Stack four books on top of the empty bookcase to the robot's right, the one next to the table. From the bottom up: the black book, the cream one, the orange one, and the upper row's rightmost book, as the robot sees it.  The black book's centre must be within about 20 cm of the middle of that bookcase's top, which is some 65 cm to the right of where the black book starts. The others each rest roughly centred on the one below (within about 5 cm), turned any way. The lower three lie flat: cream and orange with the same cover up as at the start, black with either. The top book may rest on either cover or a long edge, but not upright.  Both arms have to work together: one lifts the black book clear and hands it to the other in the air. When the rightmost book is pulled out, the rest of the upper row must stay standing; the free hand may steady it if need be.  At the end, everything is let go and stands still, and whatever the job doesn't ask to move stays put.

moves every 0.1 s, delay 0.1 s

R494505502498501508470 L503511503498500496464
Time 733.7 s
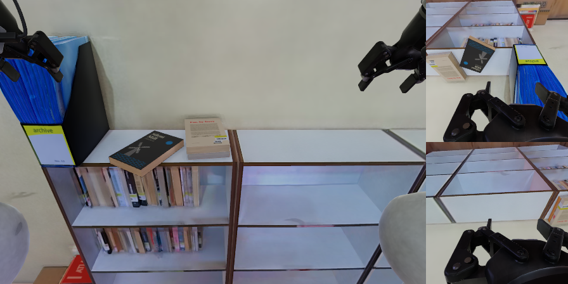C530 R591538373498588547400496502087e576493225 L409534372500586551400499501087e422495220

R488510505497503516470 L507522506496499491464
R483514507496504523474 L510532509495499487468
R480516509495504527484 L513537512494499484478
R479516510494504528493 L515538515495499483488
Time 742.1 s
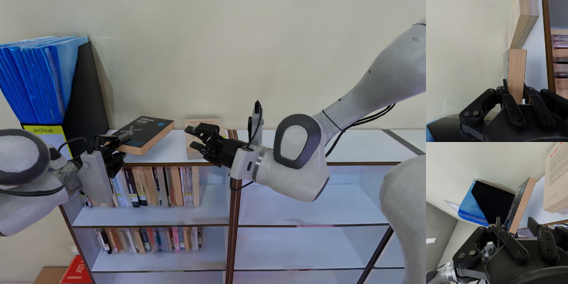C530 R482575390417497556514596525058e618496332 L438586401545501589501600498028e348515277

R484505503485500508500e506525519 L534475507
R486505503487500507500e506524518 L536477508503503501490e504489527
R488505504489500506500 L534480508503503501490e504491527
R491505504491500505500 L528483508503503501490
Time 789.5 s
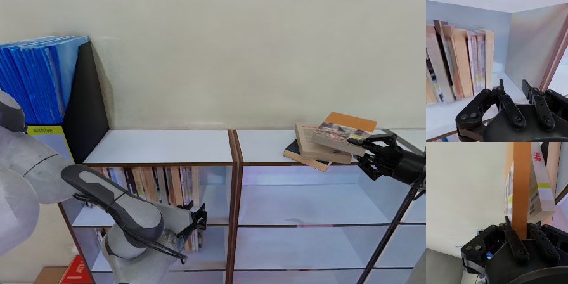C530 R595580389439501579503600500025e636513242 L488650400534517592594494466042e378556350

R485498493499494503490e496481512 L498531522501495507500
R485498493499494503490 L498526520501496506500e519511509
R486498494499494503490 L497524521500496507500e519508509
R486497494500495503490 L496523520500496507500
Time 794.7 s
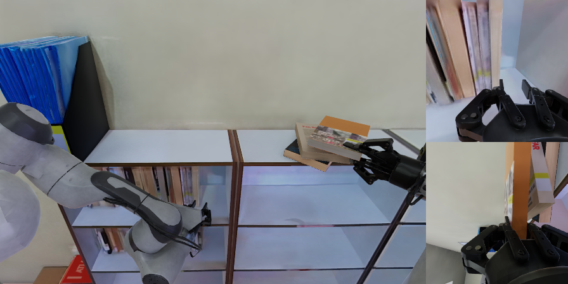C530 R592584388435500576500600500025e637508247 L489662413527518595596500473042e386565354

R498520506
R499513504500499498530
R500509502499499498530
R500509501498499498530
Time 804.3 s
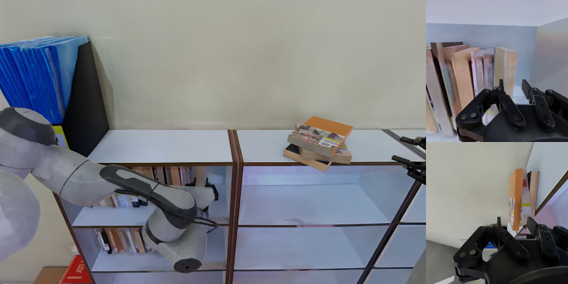C530 R624579382433501574501600499055e632500249 L489641424505503600600500495042e389568354

R504498494 L501499498
R503498495 L501500498
R503498495 L501500497
R503498495 L502500497
R503498495 L502500497
R503498495 L502500497
R503498496 L501499498
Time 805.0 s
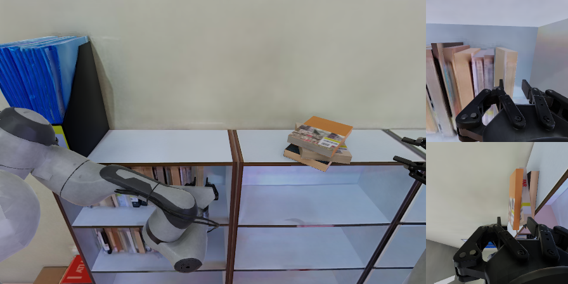C530 R624578382432501574500600500055e632500249 L489641424505503600600500495042e389568354

R502499498 L501499498
L501499498
L501500498
hold
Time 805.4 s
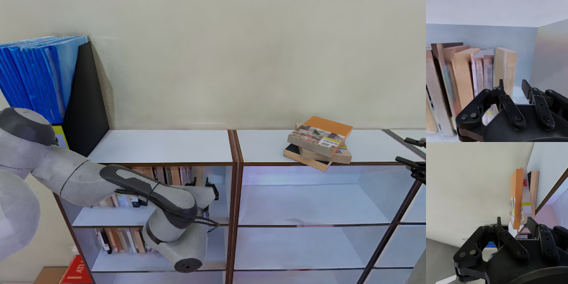C530 R625578381432499574499600500055e632501249 L490640424505503600600500495042e389568354

hold
hold
hold
hold
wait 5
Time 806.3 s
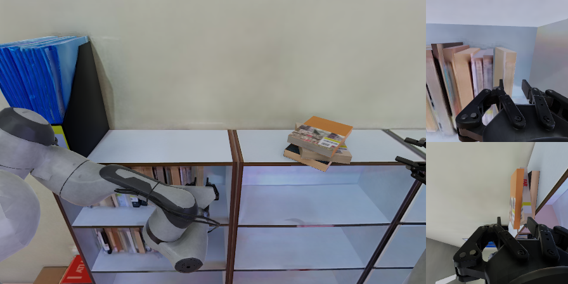C530 R624578381432499573500600501055e632501249 L490640423504504600600500496042e388568353

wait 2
L498501513501499501500
L496502526
L495503538501498500500
L496505546
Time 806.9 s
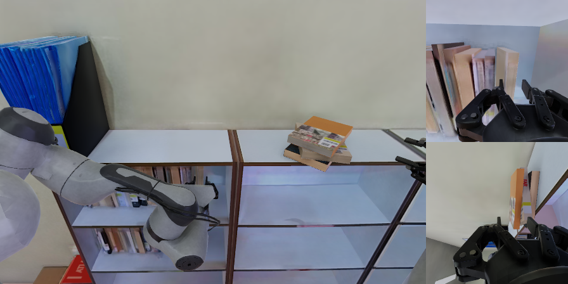C530 R625578381432499573500600501055e632501249 L488640426503504600600500497042e388568354

L499506537
L500506527
L500507517
L500507513
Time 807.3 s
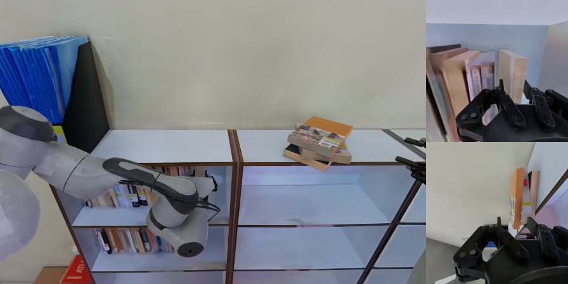C530 R625578381432499573500600501055e632501249 L488640434502504600600501498042e389568354

L500507513500500499460
L500506513500500500460
L500506513500501500461
L502505512500501499471
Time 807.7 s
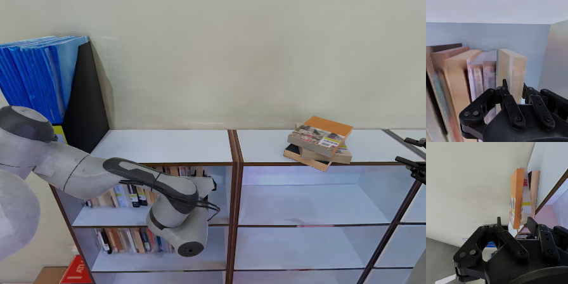C530 R624578381432499573500600501055e632501249 L487640434501504600600501499026e389568354

L502505511501501499476
L502505511501501499476
L502505511501501499476
L502505511
L502505511
L502505511
L502505510
L504498497
L506492484
L507488475
L509486460
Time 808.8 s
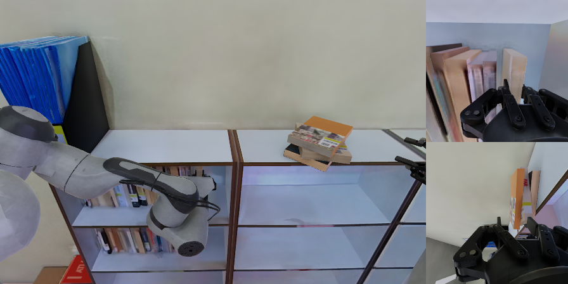C530 R624578381432499573500600501055e632501248 L487640434501504600600501499024e389568354

L508485449
L506484444
L504484442
L504484441503501501490
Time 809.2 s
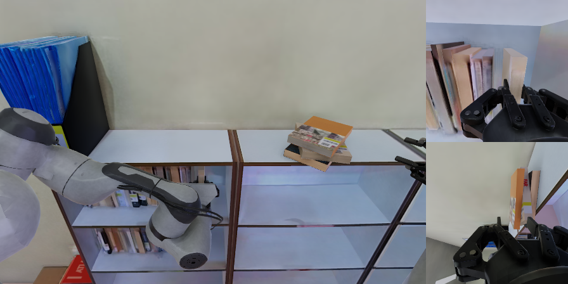C530 R624578381432499573500600501055e632501248 L490640421501507600600499499024e389569353

L504483441504502501490
L504482441504503501490
L504481441504503501490
L504480442504504501490
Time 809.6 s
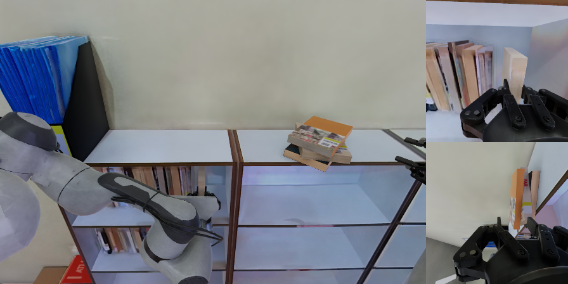C530 R624578381432499573500600501055e632501248 L491640406502508600600500498024e389571353

L502477443504507502490
L500474443504510503490
L497471444504512504490
L495466445504514506490
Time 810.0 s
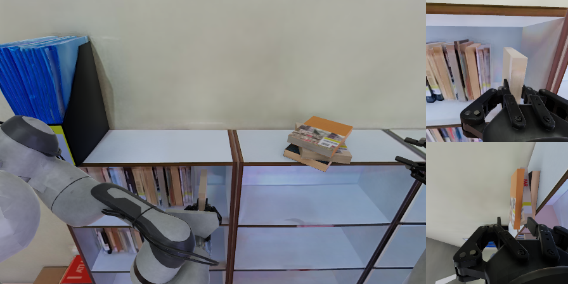C530 R624578381432499573500600501055e632501248 L492640393506509599600502493024e389572353

L493461446504515507490
L493459452505515507490
L497448455506514509490
L503440457508513511490
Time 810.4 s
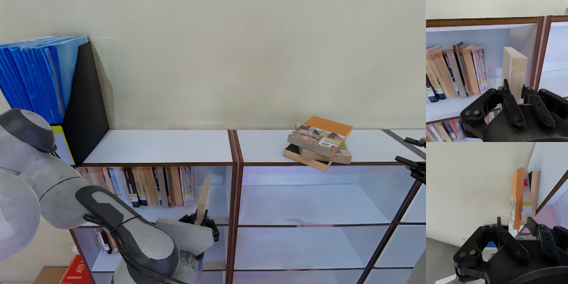C530 R624578381432499573500600501055e632501248 L492637379517512598598508482024e387567353

L513428464510510513490
L521420470513506515490e507480507
L519433479511504511490e507488505
L523432482512502511490
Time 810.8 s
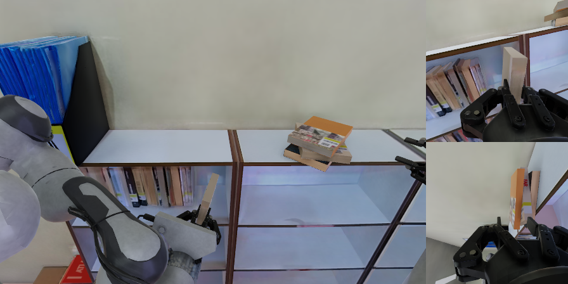C530 R624578381432499573500600501055e632501248 L496623371524510597594522475024e387560355

L525432484512500513490
L529425484513499515490
L534422482512498517490e531510511
L535423481512498517490e534511510
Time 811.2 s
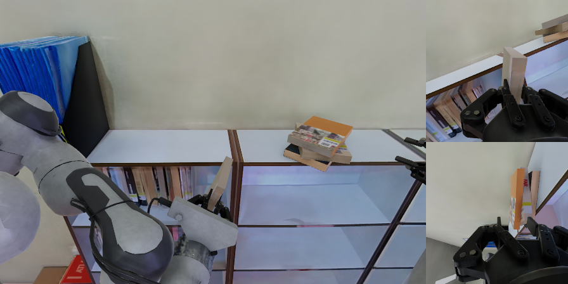C530 R624578381432499573500600501055e632501248 L505603368523501597589539478024e394560357

L533425481511498517490
L529433485511499517490
L528438487511500517490
L526446492512504518490e512490505
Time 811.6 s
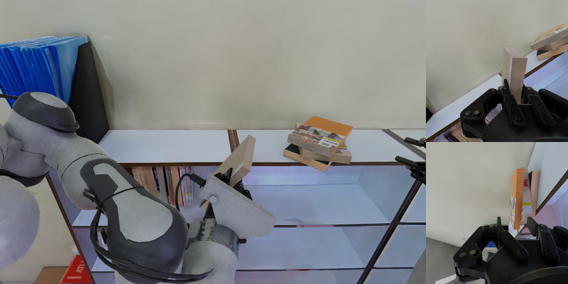C530 R624578381432499573500600501055e632501248 L516584365523495597581556483024e402562360

L525451497512506518490e500486502
L524461502513511518490
L523468506513514517490
L519475511514517518490e454462489
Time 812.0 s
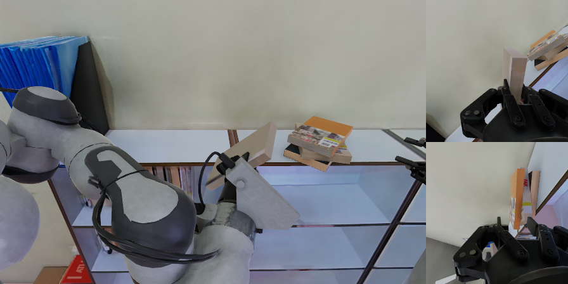C530 R624578381432499573500600501055e632501248 L524575365530492595570569484024e402559360

L516478513515519518490e446455484
L514481513515521518490
L514482511515522519490
L516483509515522519490e458449478
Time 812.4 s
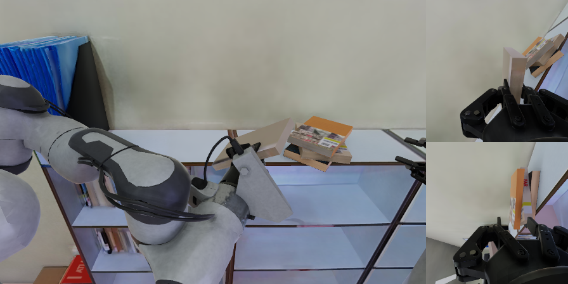C530 R624578381432499573500600501055e632501248 L530572372550490586553582479024e388551356

L518484506516523519490e468452480
L520486505515523519490
L521488506515522519490
L522489506514522519490e496452490
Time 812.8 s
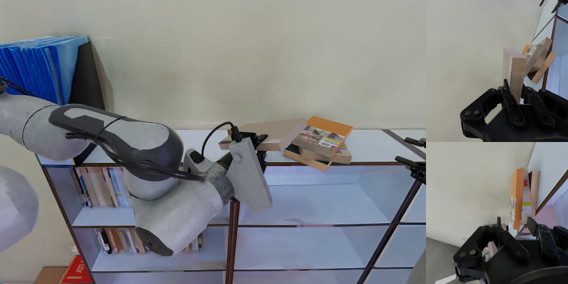C530 R624578381432499574500600501055e632501248 L535570377569491572533592479024e378541350

L523490506514522519490e505450493
L528493508514520518490
L533496511513518516490
L541501513512515513490
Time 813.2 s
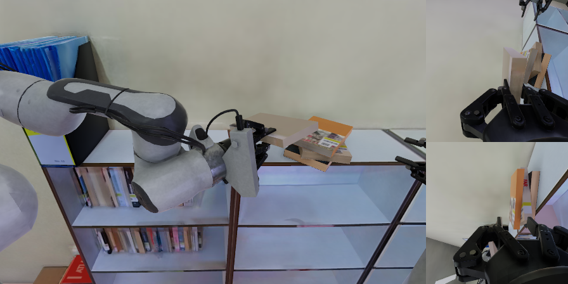C530 R624578381432499574500600501055e632501248 L540568381581496559516597484024e378533349

L549504513511513511490e554462517
L547504508509510508490e553467516
L549506508508509506490
L548509509507507505490
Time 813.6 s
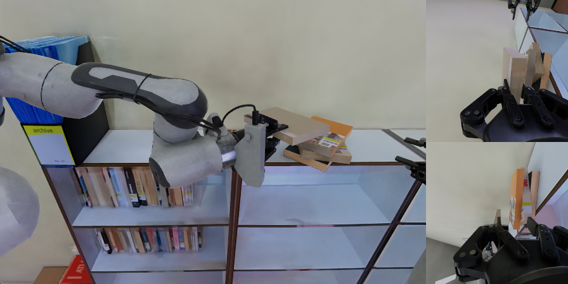C530 R624578381432499574500600501055e632501248 L550569387586500551506599490024e388528353

L545511512507506504490
L535509509506505503490
L530507507505505502490
L526505506505505502490
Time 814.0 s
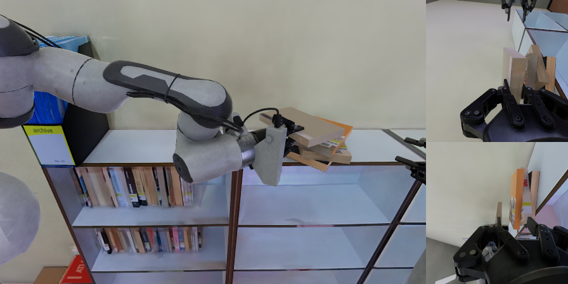C530 R624578381432499574500600501055e632501248 L563573392587501549502600494024e401526357

L523503505505505502490
L521503504504505501490
L519502502504505501490
L517501500504504501490
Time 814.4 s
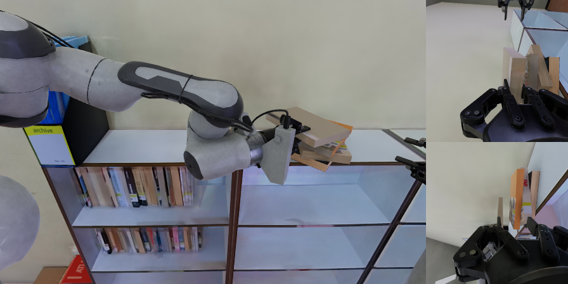C530 R624578381432499574500600501055e632501248 L567574395588501548501600496024e406527359

L516501499504504501490
L515501498503504500490e512506504
L514501498503504500490e511509504
L514501498503504500490
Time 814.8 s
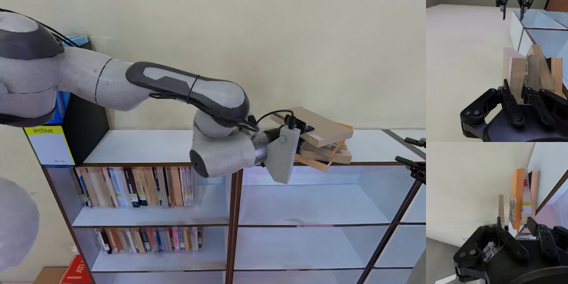C530 R624578381432499574500600501055e632501248 L570575396588502547500600497024e410527360

L511501498503503500490
L509501496504503500490
L507500495504503500490
L506500494504503500490
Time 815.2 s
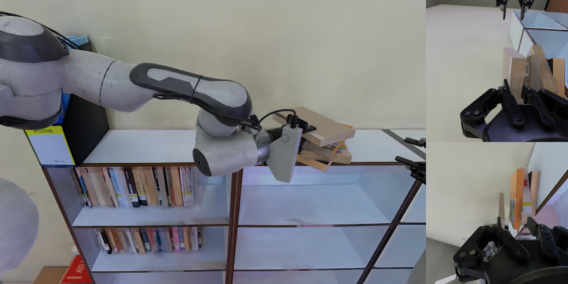C530 R624578381432499574500600501055e632501248 L572575397589502546500600497024e411529360

L506500494504503500490
L506499494504503501490
L506499494504503501490
L506499493504503501490
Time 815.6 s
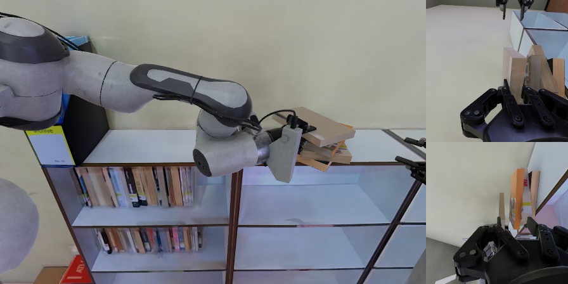C530 R624578381432499574500600501055e632501248 L572575397589501546500600497024e411529360

L506499493504503500490
L506499493504503500490
L506499493504503500490
L505499494504503500490
L505499494503502500490
L505499495503502500490
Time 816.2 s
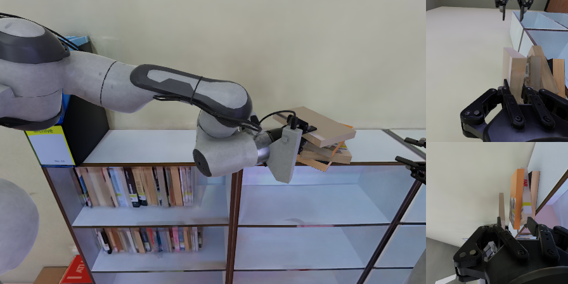C530 R624578381432499574500600501055e632501248 L572575397589501545500600498024e411529360

L504499495
L504499496
L503499496
L503499496
L503499496
L503499496
L503499496
L503500497
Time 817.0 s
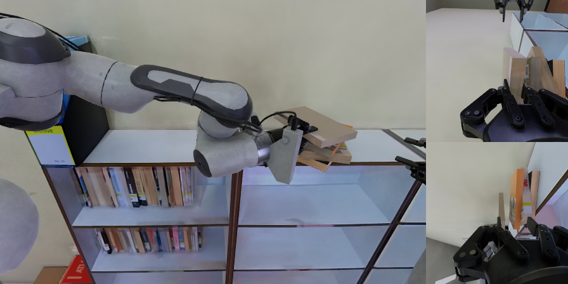C530 R624578381432499574500600501055e632501248 L573575396590500545500600499024e411529360

L502500498
hold
hold
hold
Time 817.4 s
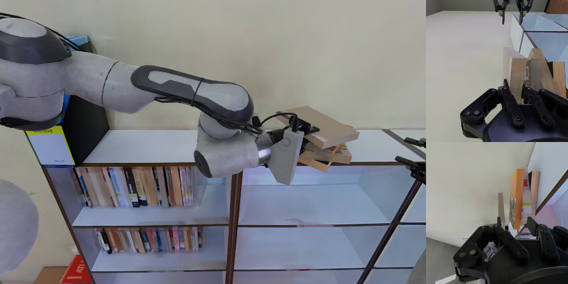C530 R624578381432499574500600501055e632501248 L573575396590500544500600500024e412530361

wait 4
L503514498
L506527497
L506530498
L505526499
L503514502498498498531e499525504
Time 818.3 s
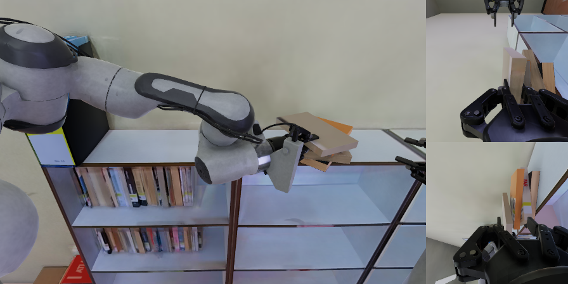C530 R624578381432499574500600501055e632501248 L575583394591502542498600501024e413533361

L501504503499498498531e496519503
L499503503498498499531
L498503501498499499522
L498502500498499500513
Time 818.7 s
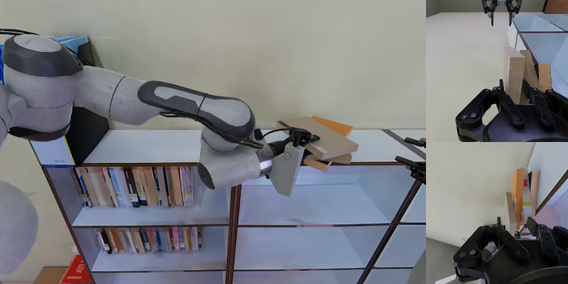C530 R624578381432499574500600501055e632501248 L575584395590500544499600501051e414536362

L498502500
L497502499
L497502499
L497502499
L497503499
L497503499
L497503499
L497503499
L486502492
L475502484
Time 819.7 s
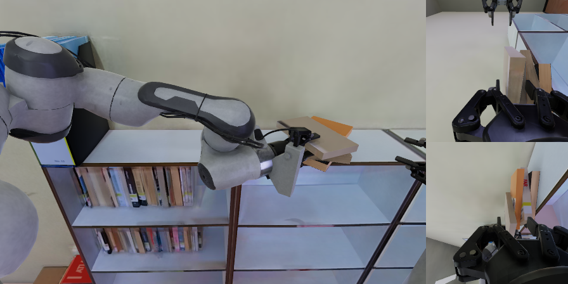C530 R624578381432499574500600501055e632501248 L576584395590500544500600501055e412537362

L464502477
L456500473e453503491
L462488489e459498491
L472477505
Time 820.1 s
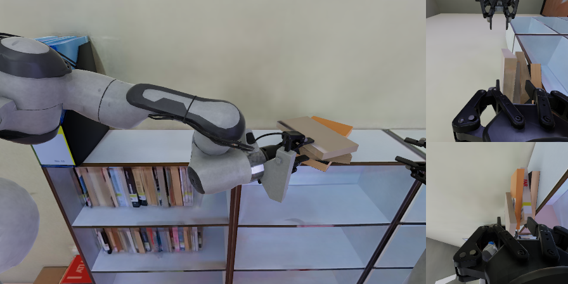C530 R624578381432499574500600501055e632501248 L567585390590501543498600500055e406537361

L482470518
L490468522
L504480523
L516491525
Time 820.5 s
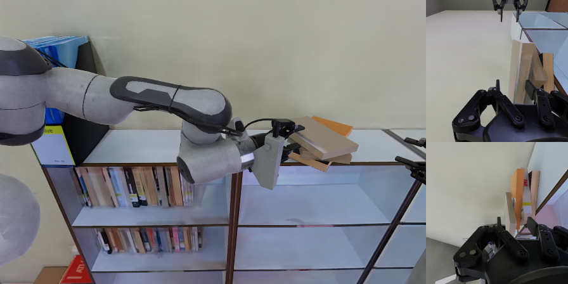C530 R624578381432499574500600501055e632501248 L563575396589498545501600501055e401536360

L526500526
L534504525498501502500
L539505526497501501500
L540507528497501501500
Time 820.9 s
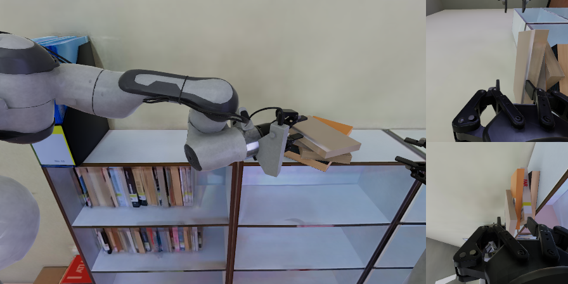C530 R624578381432499574500600501055e632501248 L568573403589498545501600503055e406536361

L530508522497501501500
L519508515497501501500
L498507498
L481507485
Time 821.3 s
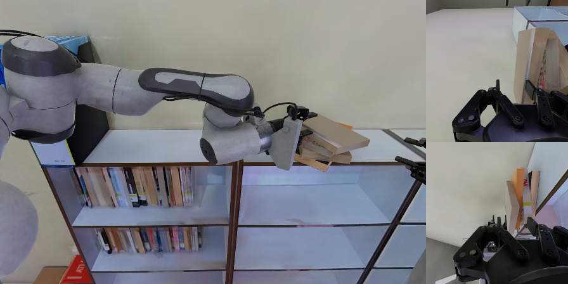C530 R624578381432499574500600501055e632501248 L576573408590499545500600502055e414537362

L474507479
L464496472
L458484469
L455474466
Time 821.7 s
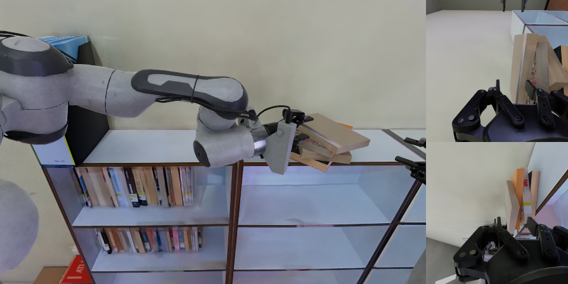C530 R624578381432499574500600501055e632501248 L571574404590500543500600500055e409537361

L452470463
L463480471e466455480
L475491479e481460484
L487501487500498503500
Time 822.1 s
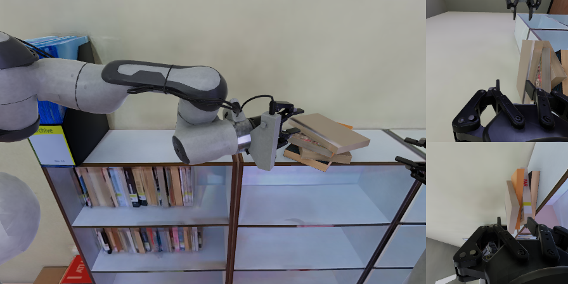C530 R624578381432499574500600501055e632501248 L561565396590498543502600500055e397533358

L494504491499498502500
L497504494
L497505496498499502500
L496506497498499502500
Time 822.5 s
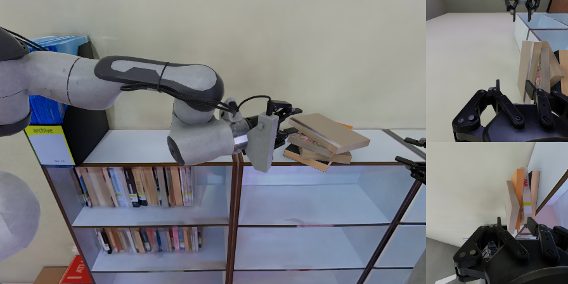C530 R624578381432499573500600501055e632501248 L559564394590498543501600502055e395530357

L496506497497499502500
L496506497497499502500
L496506497497499502500
L496506497498499502500
L496506497498499502500
L496505498
L496505499
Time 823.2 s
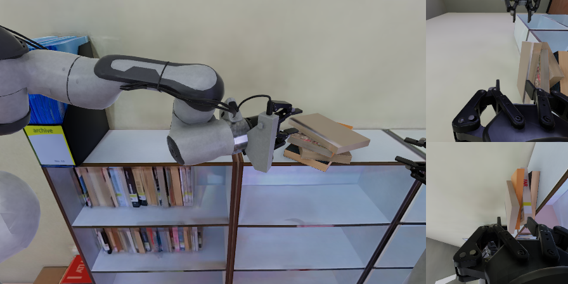C530 R624578381432499574500600501055e632501248 L559564394590499543501600501055e395529356

L496505499
L496506499
L497506499
L497506499
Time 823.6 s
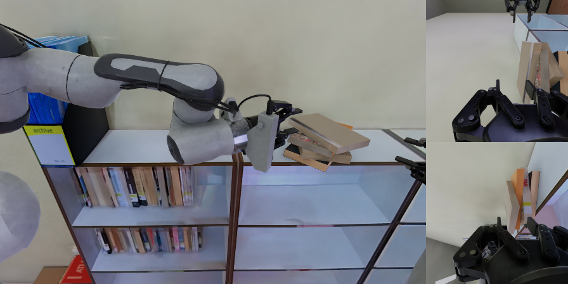C530 R624578381432499574500600501055e632501248 L559564394590499543501600501055e395528356

L497506499
L497506499
L497506499
L497504499
L498502499
hold
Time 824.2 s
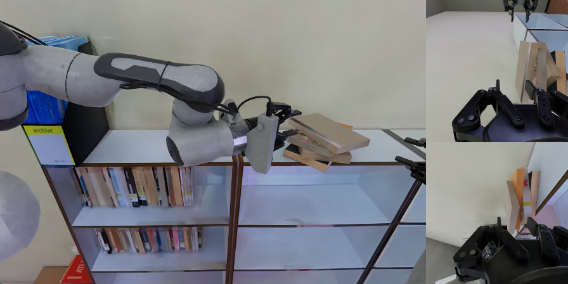C530 R624578381432499574500600501055e632501248 L559566394590500543500600500055e396527356

hold
hold
hold
hold
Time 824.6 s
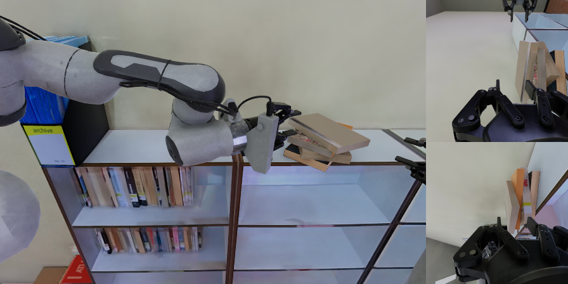C530 R624578381432499574500600501055e632501248 L558566394590501544499600500055e396525355

hold
hold
hold
hold
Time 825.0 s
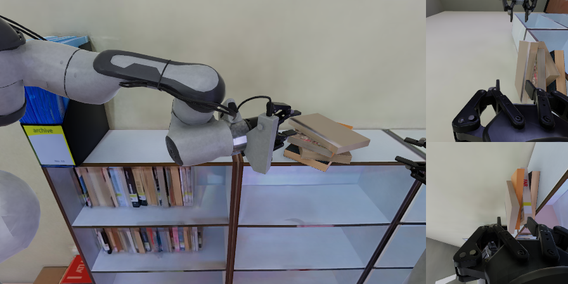C530 R624578381432499574500600501055e632501248 L558566394590501544499600500055e396525355

done
